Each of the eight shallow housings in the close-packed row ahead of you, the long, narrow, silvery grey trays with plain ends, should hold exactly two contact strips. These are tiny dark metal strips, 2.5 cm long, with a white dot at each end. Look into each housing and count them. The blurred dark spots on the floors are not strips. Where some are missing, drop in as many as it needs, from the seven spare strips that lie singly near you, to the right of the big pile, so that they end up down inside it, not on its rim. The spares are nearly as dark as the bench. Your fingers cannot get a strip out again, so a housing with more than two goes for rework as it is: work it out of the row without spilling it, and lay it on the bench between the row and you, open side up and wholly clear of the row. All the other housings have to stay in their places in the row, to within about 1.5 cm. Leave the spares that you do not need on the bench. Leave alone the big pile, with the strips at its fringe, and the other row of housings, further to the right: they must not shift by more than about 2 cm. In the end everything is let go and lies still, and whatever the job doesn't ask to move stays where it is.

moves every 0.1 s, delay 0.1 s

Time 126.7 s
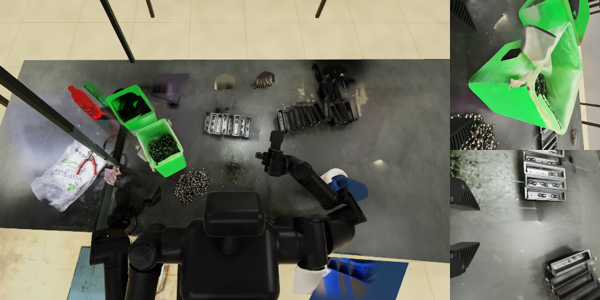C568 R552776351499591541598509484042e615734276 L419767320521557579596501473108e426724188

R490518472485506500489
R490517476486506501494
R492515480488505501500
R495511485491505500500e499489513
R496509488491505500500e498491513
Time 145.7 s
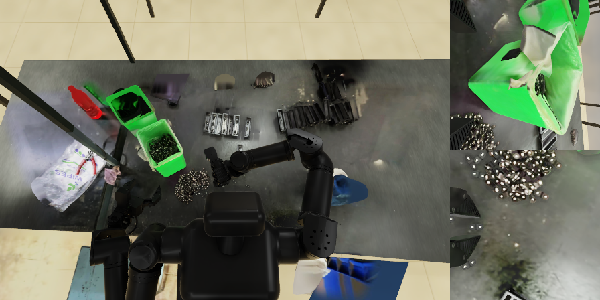C568 R500792323499600503591500542026e578696326 L419767320521557579596501473108e426724188

R498503498498497499500
hold
hold
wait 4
R503508501500501500500
R505516502500502500500
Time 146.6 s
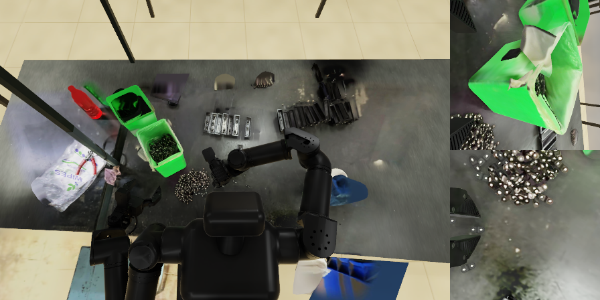C568 R499794322500600500589500546026e576696326 L419767320521557579596501473108e426724188

R504517500
R502513499
R500507499
R500503499e502507498
R499501499500500500474e502506498
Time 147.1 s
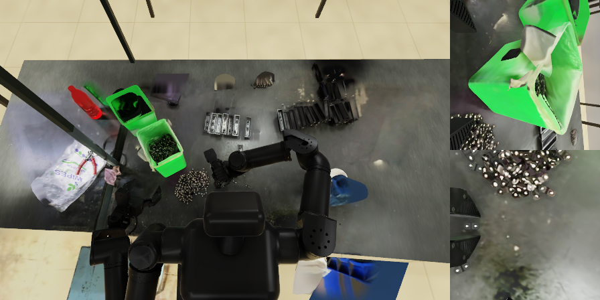C568 R500799323500600500590500545026e576699326 L419767320521557579596501473108e426724188

R499501499500501501474
R499501500500500501482
R500500499500500500493
R500500499500500500493
R499501499500500500493
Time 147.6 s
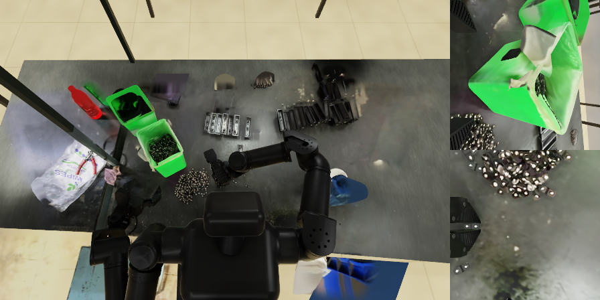C568 R500799323500600500590500545009e576700325 L419767320521557579596501473108e426724188

R499496499
R499490499
R499483500
R499478502
R499486502
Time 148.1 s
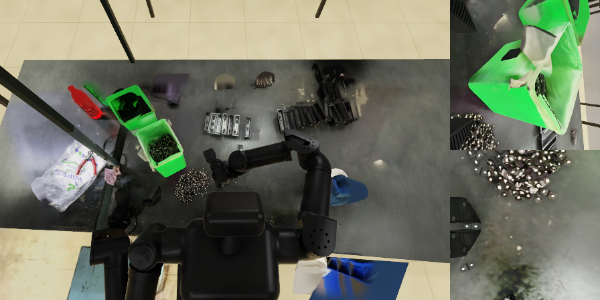C568 R500796322501600500589499545009e577699326 L419767320521557579596501473108e426724188

R499494502
hold
hold
R498493513503505502493
R496487527506509503493
R494487535507509503493
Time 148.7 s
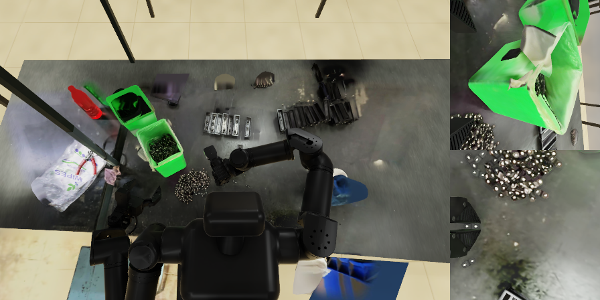C568 R500792324500600501591500542009e578697326 L419767320521557579596501473108e426724188

R493489536506508503493
R494490537506507503493
R493492538506507503493
R493495538506507502493
R493496537506507502493
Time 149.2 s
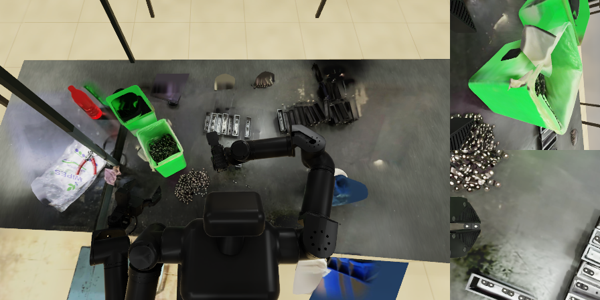C568 R497786344496599513596500528009e578694326 L419767320521557579596501473108e426724188

R494498537506507503493e495507500
R495499537505507503493e495510500
R495502534504507502493
R495503535505507502493
R496504535505507503493
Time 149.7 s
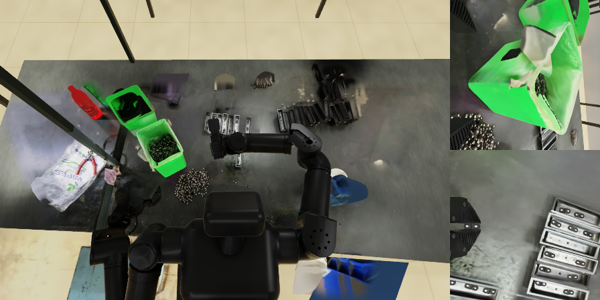C568 R494786363494597524599502516009e575696326 L419767320521557579596501473108e426724188

R498505535505507502493
R499506535505507502493e490513499
R499507535505507502493e490516498
R499509533504507503493
R498505518502504502493
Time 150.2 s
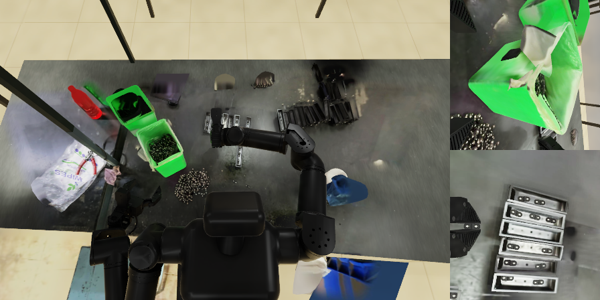C568 R494788382494594534600505504009e570700326 L419767320521557579596501473108e426724188

R501505517503504501493
R500505520504505502493
R501506520503505501493
R501506515502504501493
R501505512502503501493e495510498
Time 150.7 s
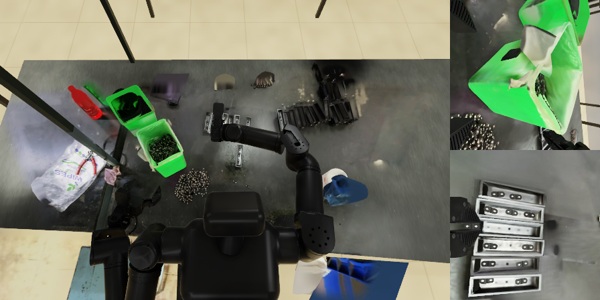C568 R494789391495592539600507497009e567702326 L419767320521557579596501473108e426724188

R501505510502503501493e497511497
R499505506502503501493
R499503506503503501493
R500503506502504502493
R500504506502504502493
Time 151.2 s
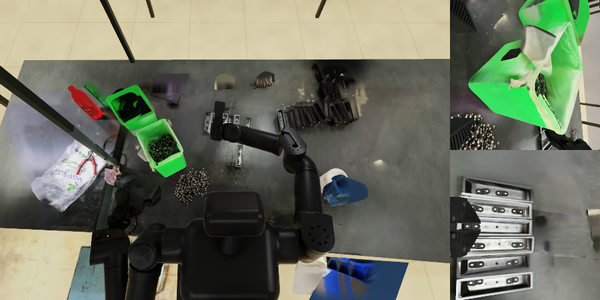C568 R495791397496590544599509491009e565705325 L419767320521557579596501473108e426724188

R499503506502503501493
R499503503
R499502501
hold
R499502499
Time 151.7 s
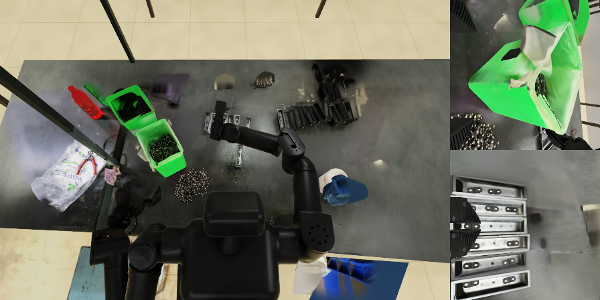C568 R495791399496589546599511488009e564707325 L419767320521557579596501473108e426724188

R499502499
R499502499
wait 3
R499500500
R499500499
R499500499500500500514
R499500499500500500511
R500500500500500500508
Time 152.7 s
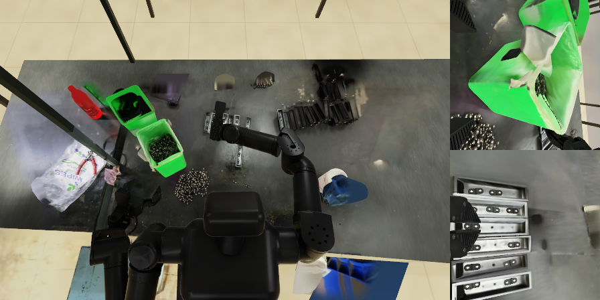C568 R494792399496589546599511488013e564707325 L419767320521557579596501473108e426724188

hold
hold
hold
hold
R491493501502500501491
R482485502504500502491
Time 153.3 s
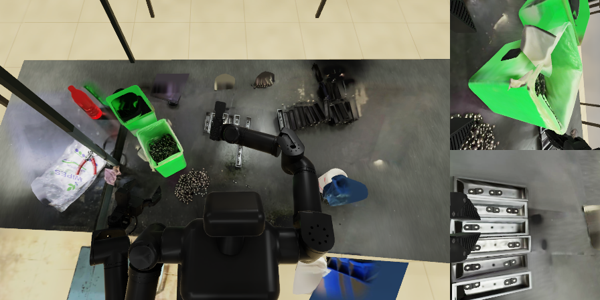C568 R494792399496589546599511488018e564707325 L419767320521557579596501473108e426724188

R482490501503500502485
R489498501502500501489
R494502502
R494505500501500500500
R494505501501500501500e496509497
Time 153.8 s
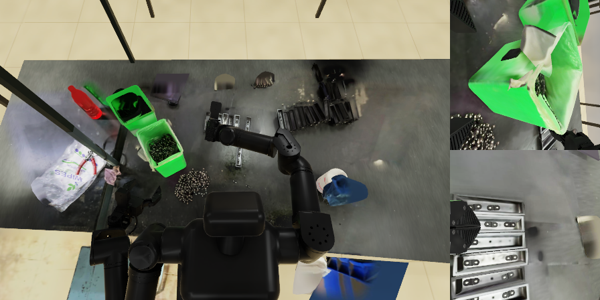C568 R488789400494587550598513488000e561707325 L419767320521557579596501473108e426724188

R495505500e497509497
R497503499
hold
hold
hold
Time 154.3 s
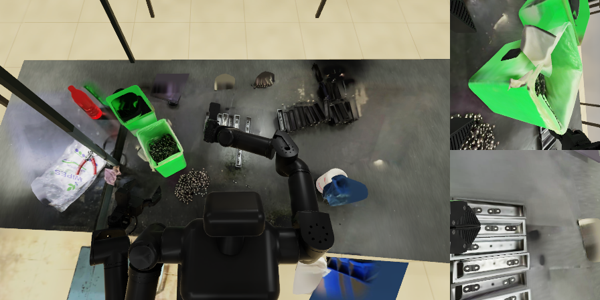C568 R486790400493586550598514488000e559710324 L419767320521557579596501473108e426724188

R500503500
R500506500
R500506499
R500505499
R500505500
R501505500
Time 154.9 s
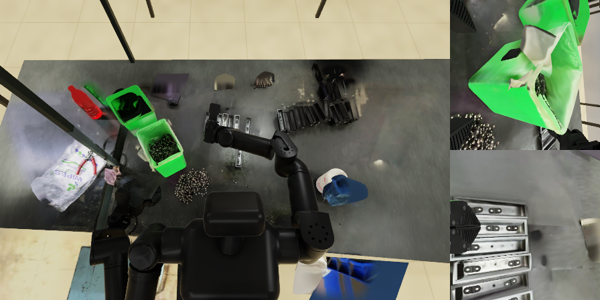C568 R486792400493586550598514488000e558711323 L419767320521557579596501473108e426724188

R501505500
R500505500
R500504500
R500504499
R501504500e500507497
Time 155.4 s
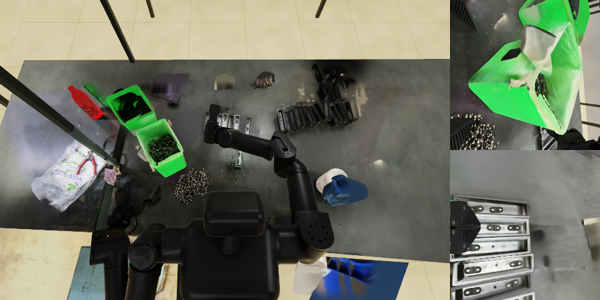C568 R486794400493586550598514488000e558712323 L419767320521557579596501473108e426724188

R501505500e500507497
R501505498
R500500500
hold
R500499499
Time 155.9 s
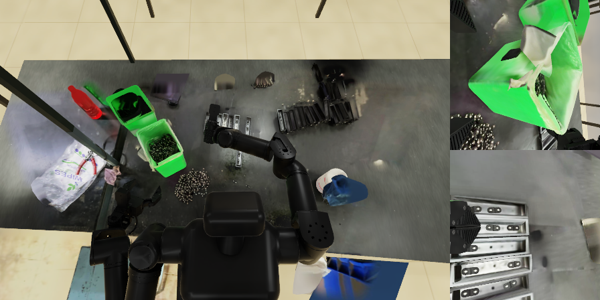C568 R486794401493586551598515488000e557713323 L419767320521557579596501473108e426724188

R500499499
hold
hold
hold
R500500497
R500500494
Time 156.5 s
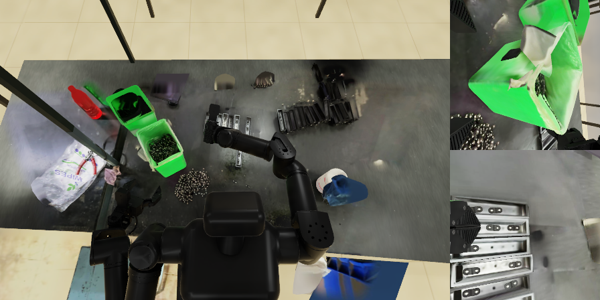C568 R486794401493586550598514488000e557713323 L419767320521557579596501473108e426724188

R500501489
R500502486
R498503480
R498502476
R498503472
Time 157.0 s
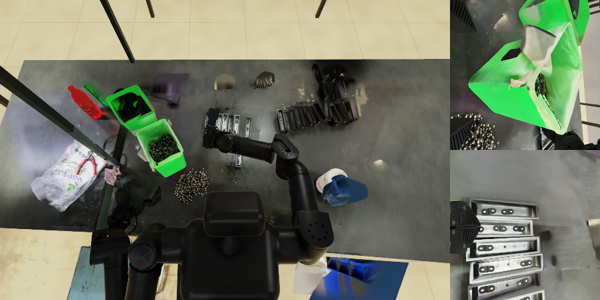C568 R485794393493586551598514488000e561715322 L419767320521557579596501473108e426724188

R498503471e512516492
R497503470e510517492
R496503469
R496502470
R497502471
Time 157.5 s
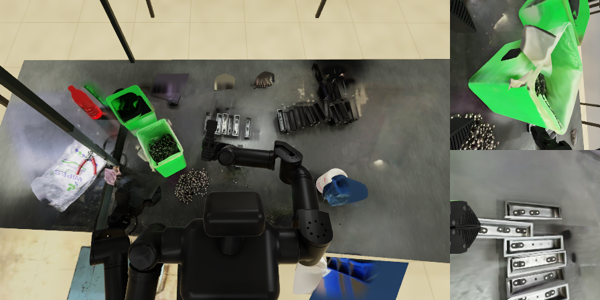C568 R483794379494586551598514488000e565720319 L419767320521557579596501473108e426724188

R497503470
R497503470
R497503469
R497503469
R497503472
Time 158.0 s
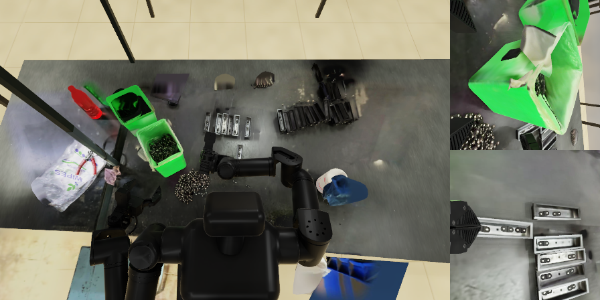C568 R482794364494586551598514488000e567724317 L419767320521557579596501473108e426724188

R498503475
R498502482
R498502487
R499495494
R499489498
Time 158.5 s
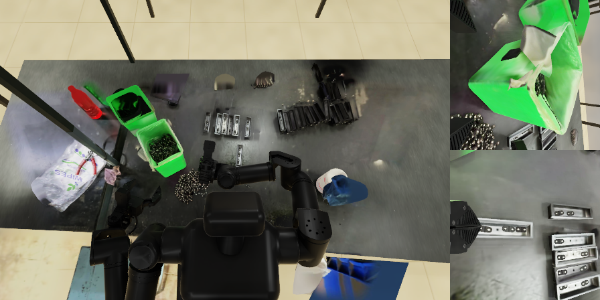C568 R481794356494586551598514488000e567727315 L419767320521557579596501473108e426724188

R499480501
R500473502e502482511
R500482503e501486509
R501493504
R502501501
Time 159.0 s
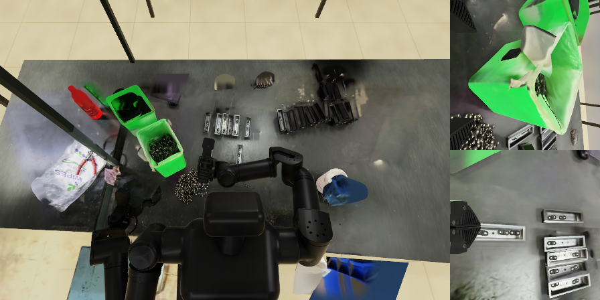C568 R480786355493586550598515489000e567722318 L419767320521557579596501473108e426724188

hold
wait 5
R507494490497497499514
R514488480493494498508
R518487476492493498511
R519490474493494498506e521482505
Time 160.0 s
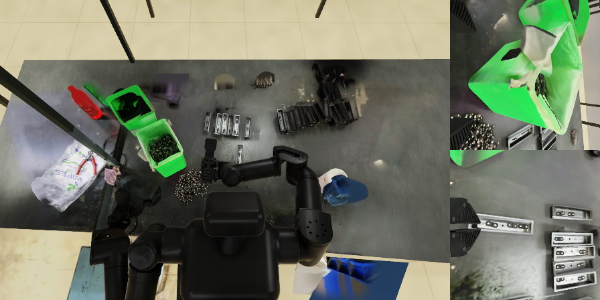C568 R485784349493590544599511493008e572720319 L419767320521557579596501473108e426724188

R519494474494495498505e518481506
R520497475495495498509
R521500472493495497507
R520502472493495497505
R519502473494495498508e517483502
